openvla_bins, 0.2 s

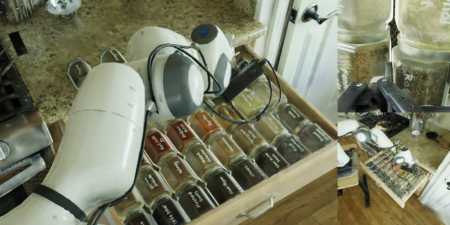R 207 -78 1372, 36 36 86, -76 65 5, 60. Camera 852, 0 -67 -74

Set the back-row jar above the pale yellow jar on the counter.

128 128 128 128 128 128 56
